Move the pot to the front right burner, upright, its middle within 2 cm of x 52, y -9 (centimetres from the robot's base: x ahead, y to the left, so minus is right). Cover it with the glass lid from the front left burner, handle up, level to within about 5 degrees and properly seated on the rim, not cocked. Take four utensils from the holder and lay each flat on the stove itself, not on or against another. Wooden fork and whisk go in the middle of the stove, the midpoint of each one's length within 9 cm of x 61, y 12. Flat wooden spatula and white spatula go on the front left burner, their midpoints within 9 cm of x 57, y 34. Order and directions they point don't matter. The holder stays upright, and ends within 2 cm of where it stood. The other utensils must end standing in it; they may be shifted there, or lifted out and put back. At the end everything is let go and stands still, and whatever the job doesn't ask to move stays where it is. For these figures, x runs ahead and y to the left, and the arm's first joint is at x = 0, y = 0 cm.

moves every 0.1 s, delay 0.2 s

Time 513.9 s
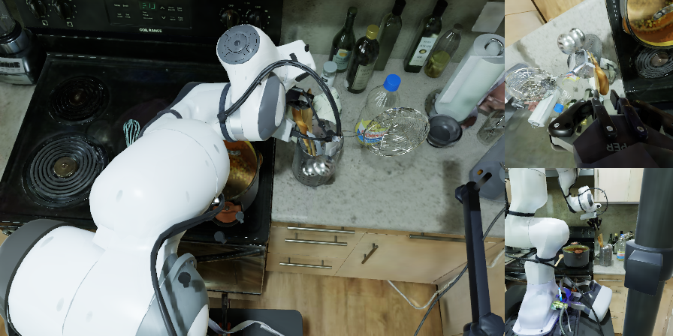C564 R526706391533589532413516546028e465611267

R512510522
R510502519
R509498516
R508496515
R507497514
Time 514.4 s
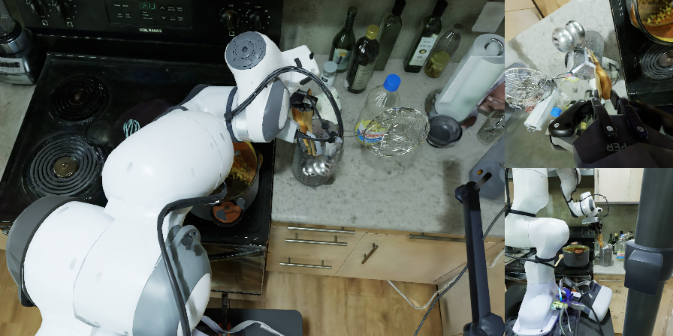C564 R529713395533589532413516546028e465614274

R507498514
R506498514
R506498514
R506498514
R506498514
R506499513
R506499512
R505500509
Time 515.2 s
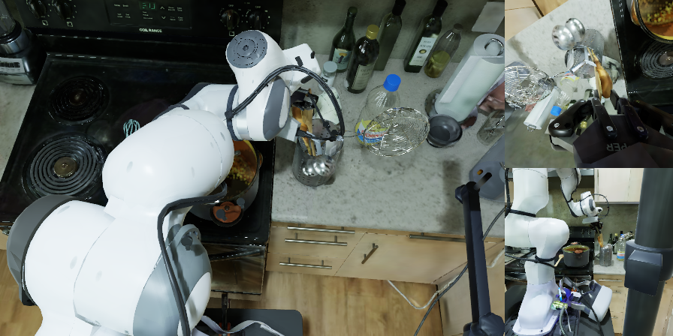C564 R529712396533589532412516545028e465614274

R503500507
R502500505
R502500504
R502500504
R502499504
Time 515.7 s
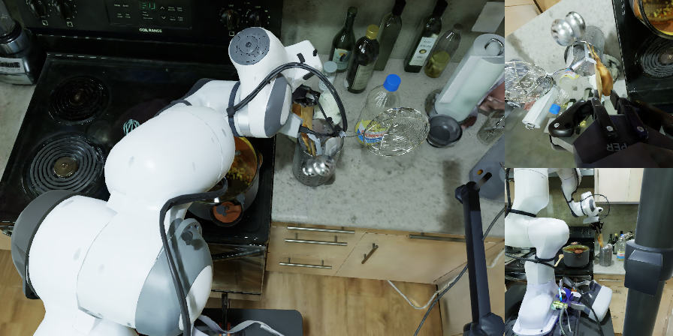C564 R530712398533589532412517545028e465615276

R501499504
R501499504
R501500504
R502500503
R502500503
R502500503
R501499504
R501499504
R501500503
R501500503
R501500502
R501500502
R501500502
R504507505
R507515507499499500500
R511522510499498500500
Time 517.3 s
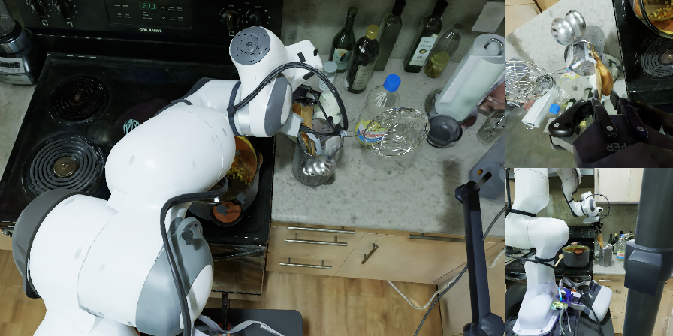C564 R530712398533589532412517544028e465615277

R514527512
R513525512
R511521512
R507514511
R505508509
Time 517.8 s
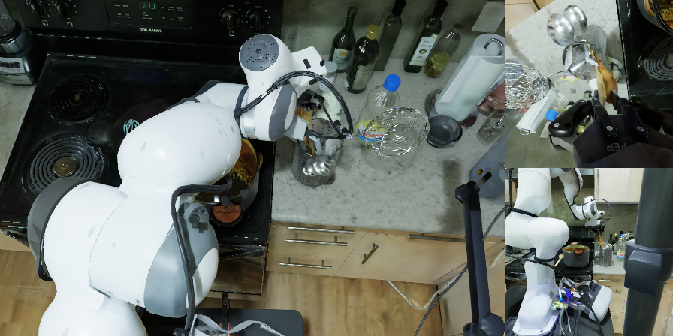C564 R533720400532589532411517543028e466618282

R503503507501499500472
R502500505501499500472
R502499504501499500474
R501498503500499500484
R501498503500499500493
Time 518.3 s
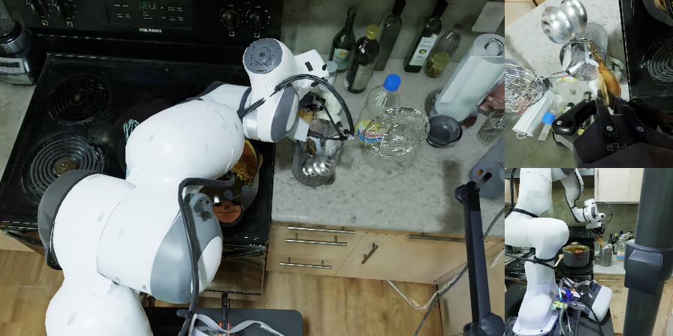C564 R535724402532589532411517543012e467620285

R500498503500499499494
R500498503500499499494
R500498503500499499494
R500498503
R500498503
R500498503
R500498503
R501493500503500500494
R502488497505500501494
R503482493508500502494
R503477487509500504494
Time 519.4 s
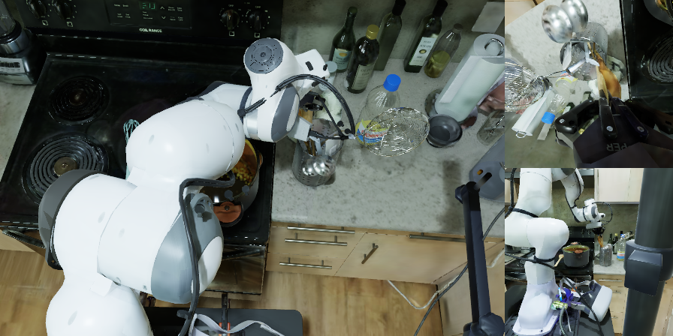C564 R535723402532589532411517542006e467620285

R502474482510500505494
R500472478509500505494
R497470478508500504494
R495470479507500504494
R490465488505499503494
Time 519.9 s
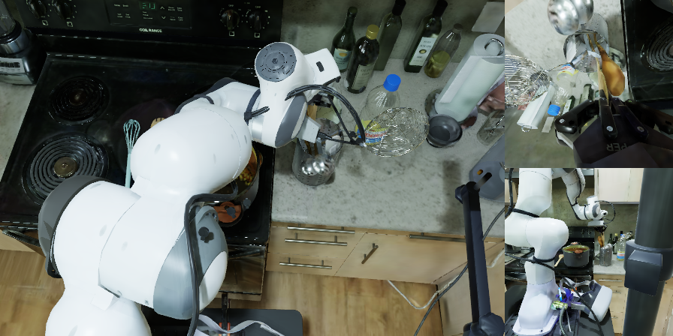C564 R538716402530586541411510544006e469618281

R488460497504499503494
R486455503502500503494
R486453507
R488451510
R489451512
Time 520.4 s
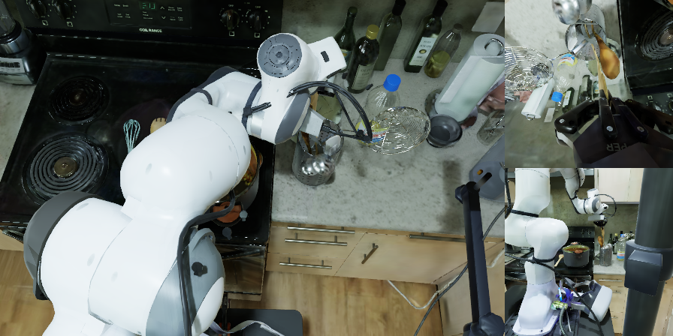C564 R537702402528584547410506543006e468614274

R491450508
R493448503500502502494
R495444494501503501494
R497440486502503501494
R497438479503503501494
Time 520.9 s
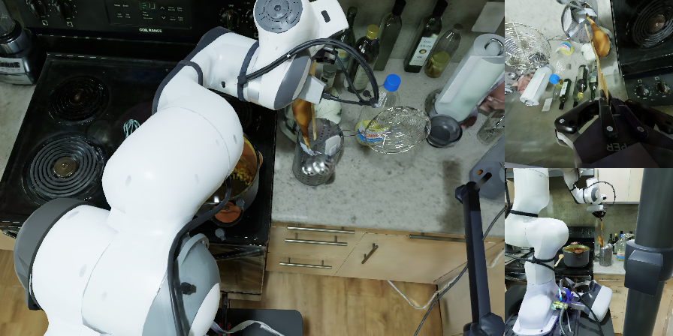C564 R534683409527583549409505542006e467613272

R497436476503503502494
R497456478502503502494
R498476482500503502494
R499494486498503501494
R500504489497503501494
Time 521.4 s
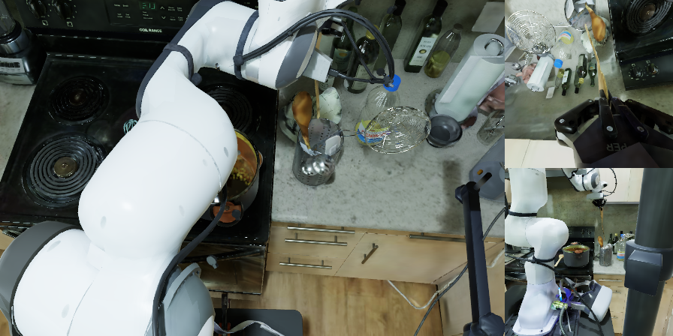C564 R534661406526580554409502542006e466610264

R500506490497503501494
R500505491498503501494
R501505491498503501494
R501505491498503501494
R501505491498503501494
R501505491498503501494
R501505491498503501494
R501504492498503501494
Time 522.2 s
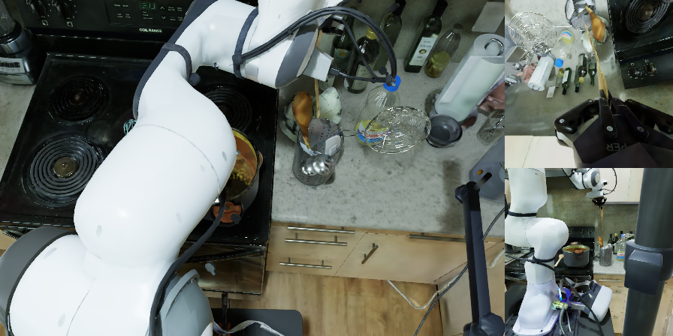C564 R533660405526580553409502542006e466610263

R500503493
R499501495
R498500496
R498500496
R498500496
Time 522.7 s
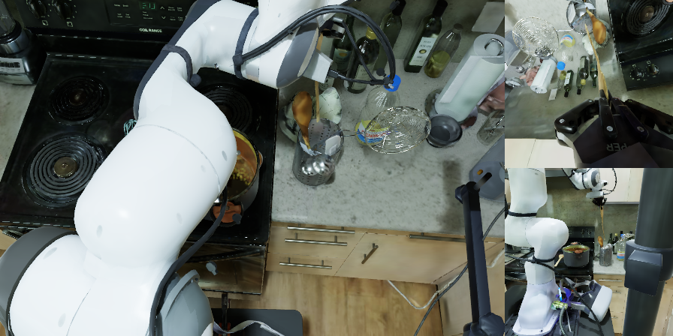C564 R534661404527581551410502544006e466610263

R498500496
R498500496
R498500496
R498500496
R498499497
R498499497
R498499498
hold
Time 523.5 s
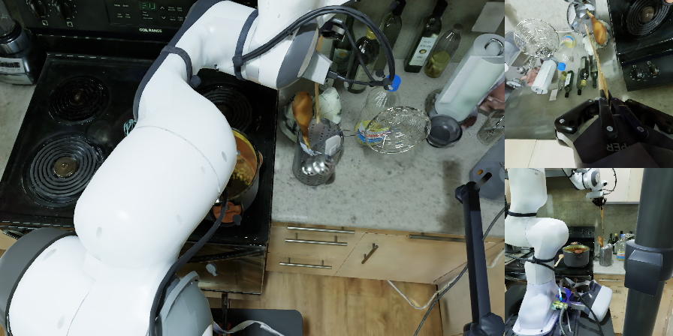C564 R534661403527582551410502545006e466610262

hold
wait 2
R483500485495495502494
R468501469489490504494
R451500452484485505494
R441497442481482506494
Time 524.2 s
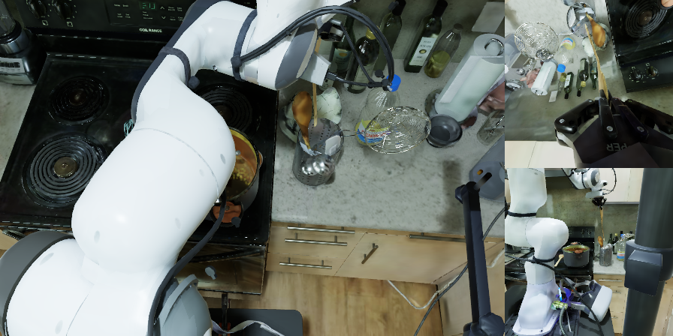C564 R532662401525583549410502544006e466609260

R435497437480480507494
R432499437480479507494
R430503445482481506494
R428507454483482505494
R424512467486484503494
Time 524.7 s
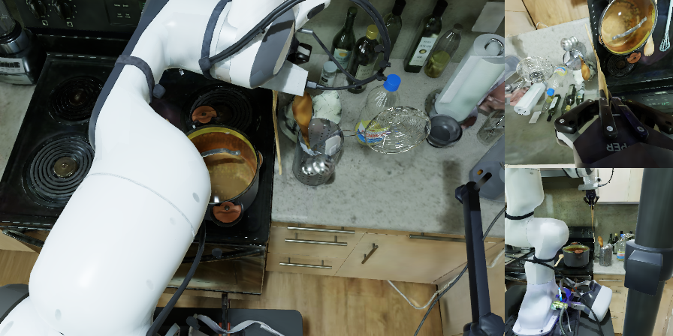C564 R511661379509595529403502526006e463607248

R422516477488486502494
R419520487490489501494
R417523494491492501494
R415524498492494501494
R415524501493495501494
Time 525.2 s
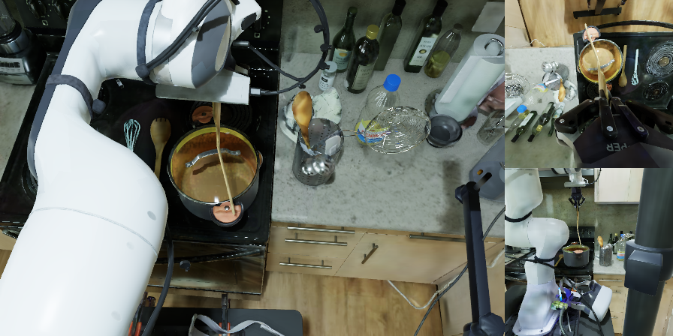C564 R482666367501599512400500509006e461607241

R415524503493496501494
R414525505493497502494
R414527509492497502494
R413530512492497503494
R414534519492498504494
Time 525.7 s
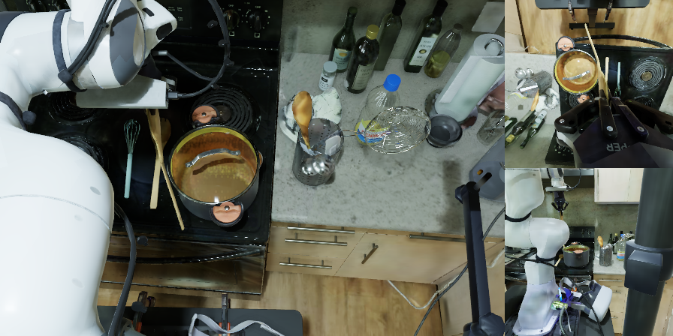C564 R450675364503600503400503503006e458607243

R415535525493499505494
R416538533494500505494
R417541540494500505494
R416543544495501505494
R415545546495501505494
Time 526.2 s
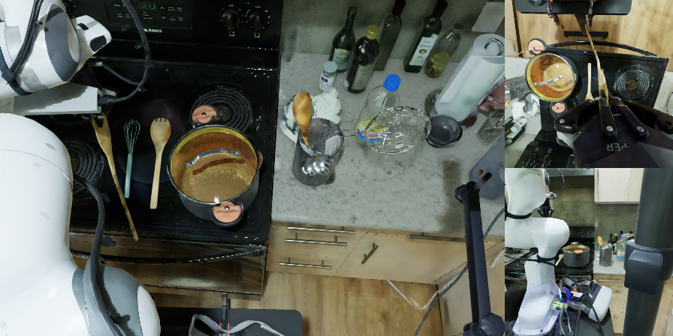C564 R422688366505600494400504499006e453608255

R414546546495501505494
R414546546494501505494
R414546547494501505494
R415546547495501505494
R419547546494501504494
